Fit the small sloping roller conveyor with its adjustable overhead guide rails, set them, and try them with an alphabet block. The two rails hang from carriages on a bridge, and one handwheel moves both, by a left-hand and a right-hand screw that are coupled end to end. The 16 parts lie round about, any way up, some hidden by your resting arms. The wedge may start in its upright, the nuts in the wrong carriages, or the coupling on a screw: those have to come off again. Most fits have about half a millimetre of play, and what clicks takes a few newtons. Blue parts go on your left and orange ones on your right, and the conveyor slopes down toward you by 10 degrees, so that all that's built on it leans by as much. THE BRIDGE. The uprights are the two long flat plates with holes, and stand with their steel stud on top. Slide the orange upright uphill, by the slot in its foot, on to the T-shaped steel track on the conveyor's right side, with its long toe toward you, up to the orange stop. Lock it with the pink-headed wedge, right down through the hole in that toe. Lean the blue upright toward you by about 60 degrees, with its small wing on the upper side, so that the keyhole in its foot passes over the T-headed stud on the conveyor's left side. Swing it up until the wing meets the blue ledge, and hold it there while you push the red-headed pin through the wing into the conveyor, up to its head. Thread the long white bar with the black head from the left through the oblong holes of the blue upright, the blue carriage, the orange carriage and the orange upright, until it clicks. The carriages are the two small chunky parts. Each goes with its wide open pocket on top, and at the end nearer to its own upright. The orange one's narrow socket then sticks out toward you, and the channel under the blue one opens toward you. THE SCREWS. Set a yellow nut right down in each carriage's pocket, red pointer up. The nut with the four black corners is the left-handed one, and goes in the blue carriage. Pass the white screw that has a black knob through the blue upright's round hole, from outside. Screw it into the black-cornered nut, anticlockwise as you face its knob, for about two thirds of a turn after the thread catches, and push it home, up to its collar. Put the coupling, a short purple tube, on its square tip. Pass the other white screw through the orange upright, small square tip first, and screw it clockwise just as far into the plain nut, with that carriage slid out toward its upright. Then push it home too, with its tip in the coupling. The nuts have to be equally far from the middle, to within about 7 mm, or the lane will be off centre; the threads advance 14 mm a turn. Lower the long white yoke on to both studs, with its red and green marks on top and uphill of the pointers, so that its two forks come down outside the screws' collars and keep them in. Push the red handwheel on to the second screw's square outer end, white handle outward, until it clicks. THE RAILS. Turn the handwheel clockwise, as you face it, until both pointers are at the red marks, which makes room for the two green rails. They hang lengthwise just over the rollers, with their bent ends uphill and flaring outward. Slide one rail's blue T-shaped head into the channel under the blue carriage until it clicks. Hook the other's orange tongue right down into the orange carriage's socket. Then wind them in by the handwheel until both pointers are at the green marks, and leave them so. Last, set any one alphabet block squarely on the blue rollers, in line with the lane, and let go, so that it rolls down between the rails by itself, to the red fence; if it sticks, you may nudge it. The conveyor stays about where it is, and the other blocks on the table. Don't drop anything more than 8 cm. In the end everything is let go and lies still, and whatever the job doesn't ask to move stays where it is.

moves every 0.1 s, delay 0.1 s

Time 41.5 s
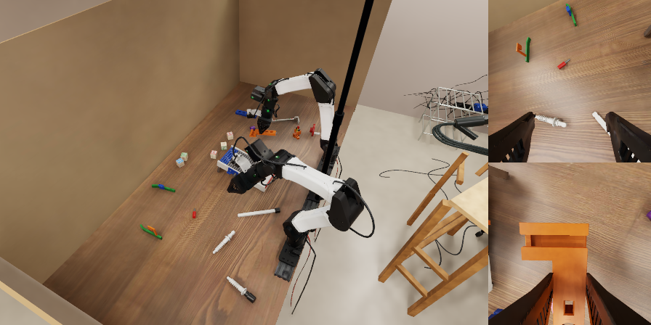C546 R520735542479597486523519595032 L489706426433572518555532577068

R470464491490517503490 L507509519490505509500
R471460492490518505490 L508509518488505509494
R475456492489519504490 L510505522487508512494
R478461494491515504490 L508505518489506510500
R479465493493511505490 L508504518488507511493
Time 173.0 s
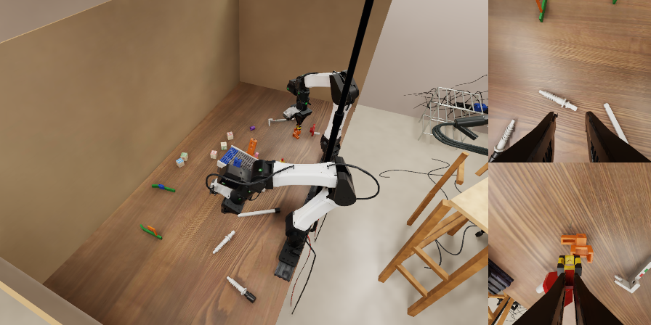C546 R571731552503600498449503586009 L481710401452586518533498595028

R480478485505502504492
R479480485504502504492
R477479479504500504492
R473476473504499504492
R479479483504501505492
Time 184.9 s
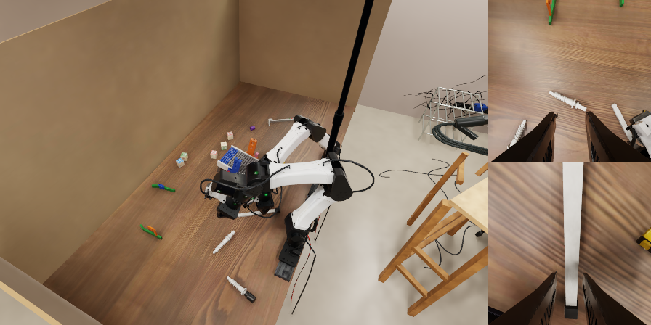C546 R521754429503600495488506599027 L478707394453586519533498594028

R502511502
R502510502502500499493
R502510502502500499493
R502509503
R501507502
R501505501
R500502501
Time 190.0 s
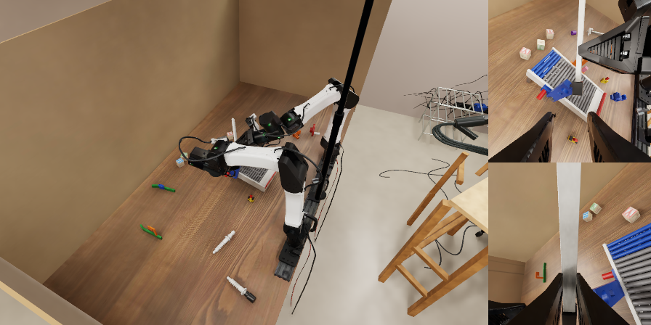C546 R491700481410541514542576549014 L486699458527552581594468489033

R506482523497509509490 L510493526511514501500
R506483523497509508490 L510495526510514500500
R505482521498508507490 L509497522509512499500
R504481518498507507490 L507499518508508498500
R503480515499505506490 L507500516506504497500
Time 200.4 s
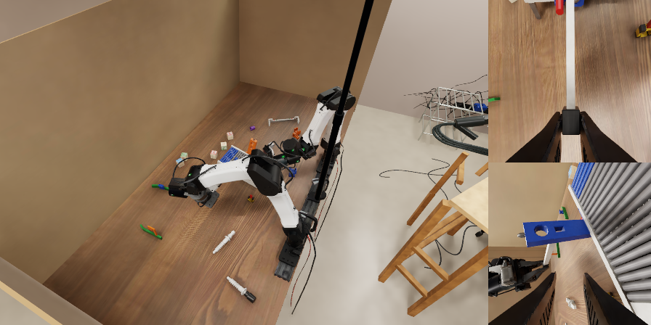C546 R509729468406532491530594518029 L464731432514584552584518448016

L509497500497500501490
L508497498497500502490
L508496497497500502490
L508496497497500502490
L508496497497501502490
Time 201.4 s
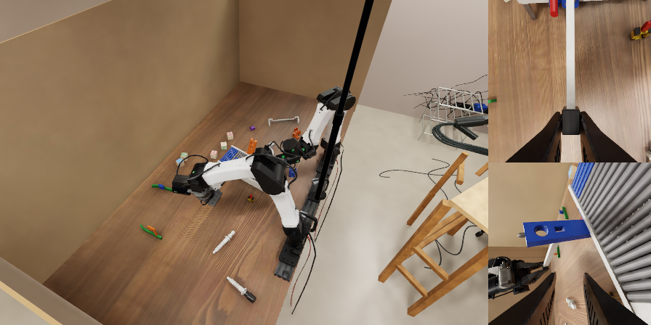C546 R509729468406532491530594518029 L466730432513586550583518448016

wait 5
L501499503501500499490
L502498505
L503498506501499498490
L503497507
L502497505
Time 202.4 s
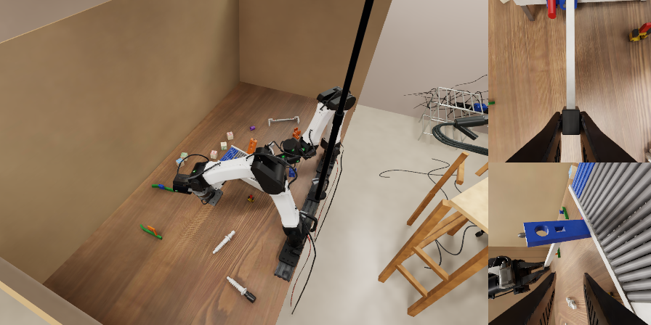C546 R509729468406531491529594518029 L467730433514586549583517447016

L501498503
L500498502
L501499502
hold
hold
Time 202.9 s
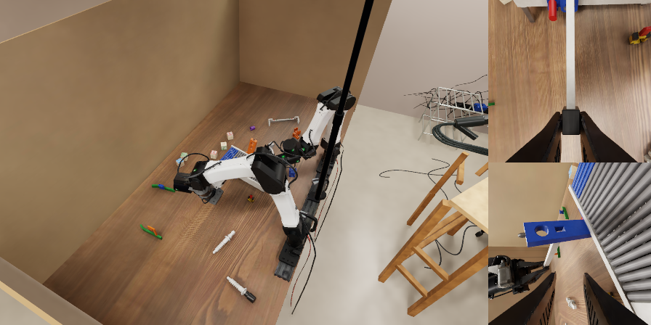C546 R509729468406531491529594518029 L467730434514586549584517448016

hold
hold
hold
L501500502
L501501504500500499490
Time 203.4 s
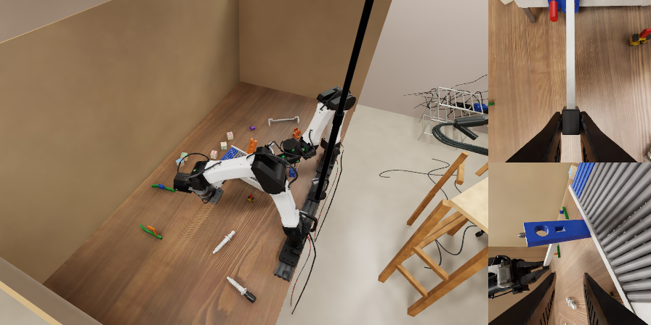C546 R509729468406531491529594518029 L468730434514586550584516448016

L502502505
L502502505
L502502505
L502502505
L502501506
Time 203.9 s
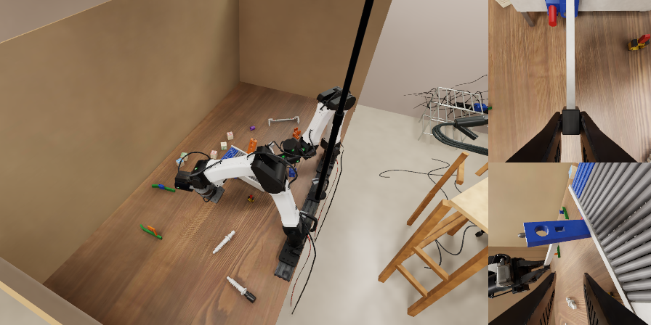C546 R509729468406531491529594518029 L469730437515585550584515448016

L502501507
L502501506500500501490
L501500503
L500499500
hold
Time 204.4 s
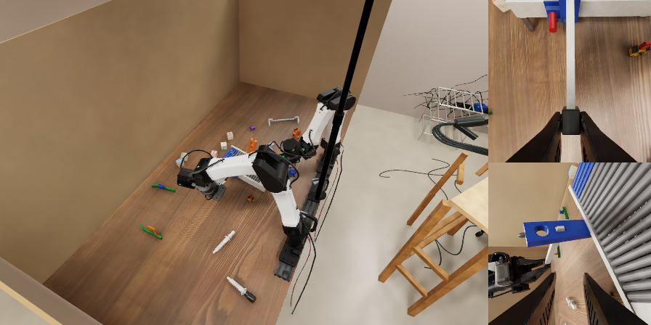C546 R509729468406531491529594518029 L470730439515585550584516448016

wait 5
L500500501
L501501503
L503502505
L504502507
L504502506
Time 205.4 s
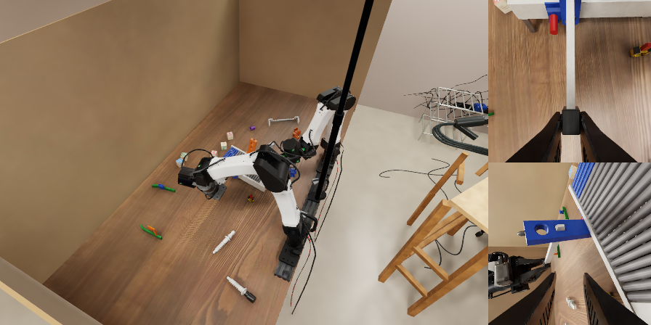C546 R509729468406531491529594518029 L471730440514585550584517448016

L504502506
L504502507
L504502506
L504502506
L504502506499499499490
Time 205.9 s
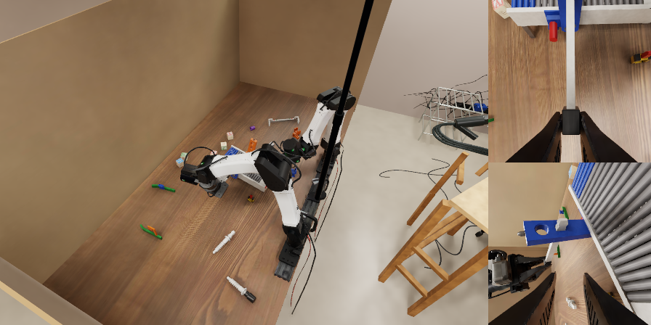C546 R509729468406531491529594518029 L472730443514585550584517448016

L503501506
L503502506
L503502506
L503502505
L504502506
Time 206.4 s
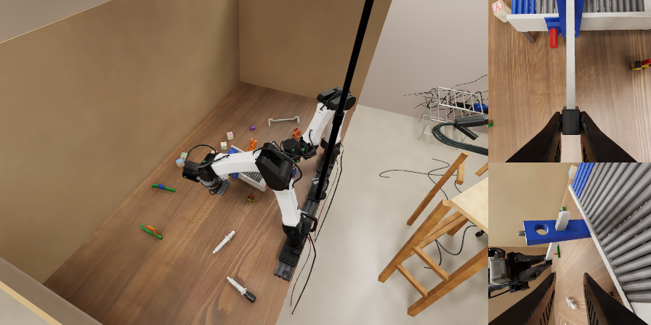C546 R509729468406531491529594518029 L474730445514585550584517448016

L504502506
L503502505
L503502505498499500490
L503502506
L503502505
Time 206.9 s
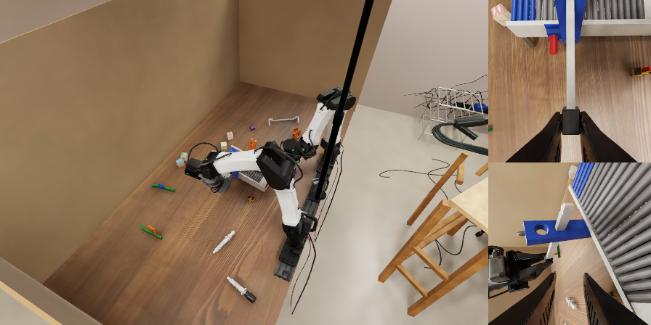C546 R509729468406531491529594518029 L475730449514585550584517448016

L503503505
L503503505
L503503504
L503503504
L502502505
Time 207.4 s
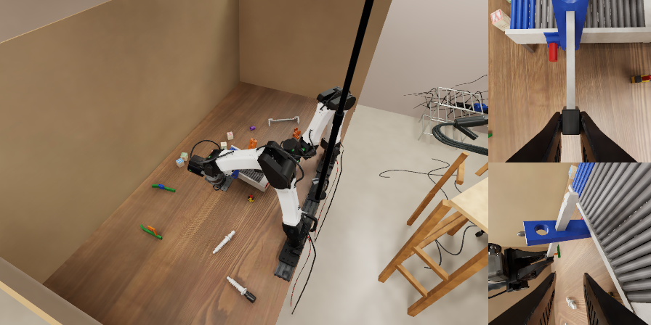C546 R509729468406531491529594518029 L477730451514585550584516448016

L502502505
L502502505
L503502505
L503502505
L502501504499500500490
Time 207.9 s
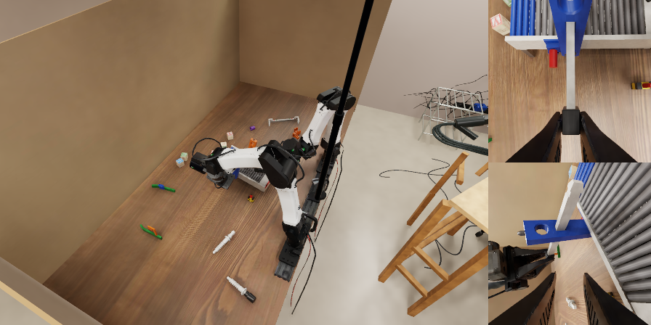C546 R509729468406531491529594518029 L479730454514586550584516448016

L501500503
hold
hold
hold
hold
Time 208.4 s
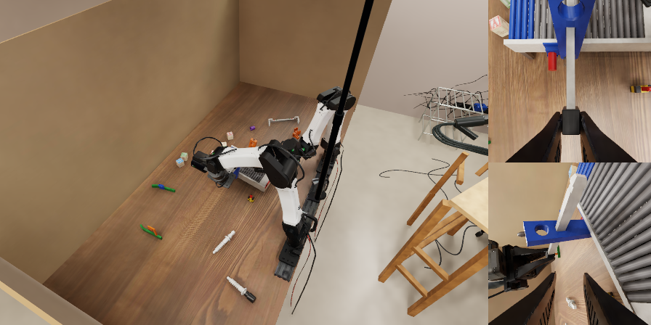C546 R509729468406531491529594518029 L479730454515586549584516448016

R499493496503498500500
R499486493507496500500
R501483490512493498505
R501481486515490496505
R504483484516487494506
R506484485517486494500
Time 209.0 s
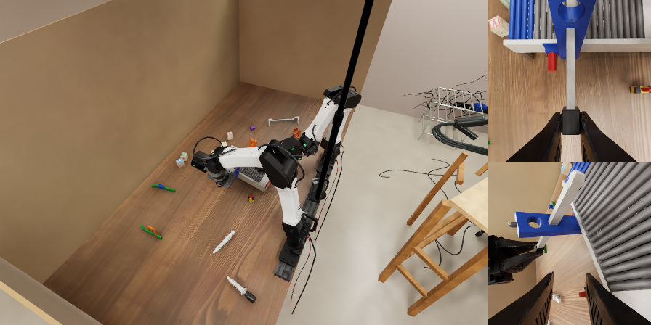C546 R513730468412546490540585536035 L479730454515586549584516448016

R509486486517486494506
R511486487516485493500
R513486489516485493506
R514485490515485494500
R516485491515484494505
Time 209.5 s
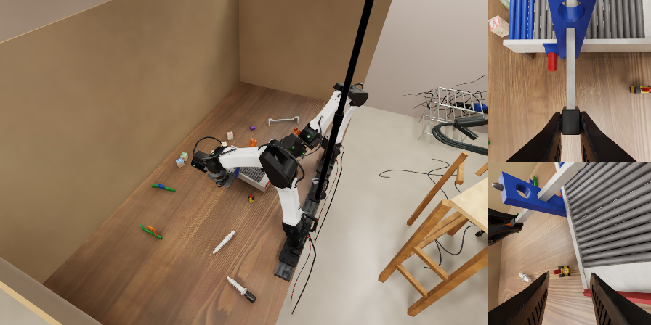C546 R523732468424565489546564561044 L479730454515586549584516448016

R518487494515483493500
R520487496514483492506
R521487496514483492500
R523487497513482492500
R524487499512482493500
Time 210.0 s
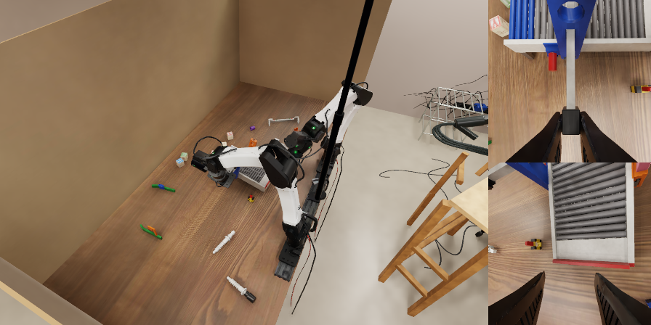C546 R537733471442581492542539582051 L479730454514586549584516448016

R526489501512482492500
R527489502511481492500
R528490504511481491500
R529491506510481491500
R515490500506486495500
